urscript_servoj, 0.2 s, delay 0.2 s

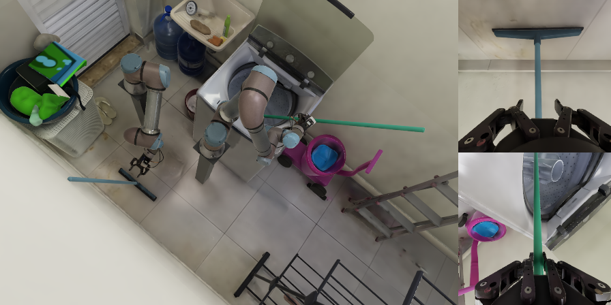R joints 16 -77 139 -177 -35 -15, 459 -625 1025, 86 -2 -51, 37 72 59, 23. L joints 298 49 56 -257 -115 13, -377 72 332, -91 0 -41, 0 -100 1, 74. Camera -504 -521 2448, 33 7 -94, 63 -76 16
servoj([0.2855, -1.3389, 2.4194, -3.0974, -0.6148, -0.2671]) # right
rq_move(189) # right
servoj([5.2012, 0.8507, 0.9757, -4.4935, -2.0080, 0.2322]) # left
rq_move(39) # left

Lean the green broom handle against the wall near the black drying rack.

servoj([0.2793, -1.3667, 2.4098, -3.0578, -0.6120, -0.2745]) # right
rq_move(254) # right
rq_move(38) # left
